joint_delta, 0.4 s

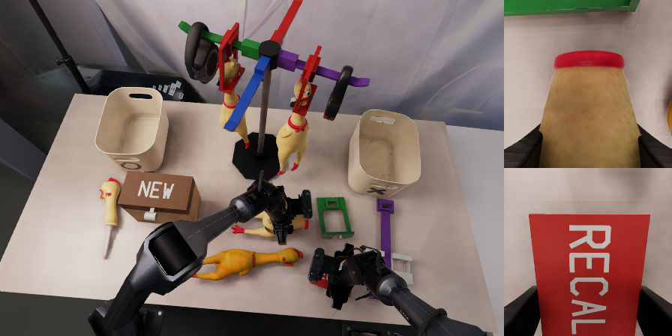R joints 22 85 -25 5 34 -58, 164 -230 38, 1 1 -100, 97 -26 0, 69. L joints -48 131 -95 -21 47 52, 310 -92 49, 3 -34 -94, -100 -8 0, 53. Camera 53 10 902, 44 2 -90, 9 -100 2

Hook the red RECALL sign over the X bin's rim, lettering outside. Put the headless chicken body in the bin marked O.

R468365435445621514459 L525334539515570454460
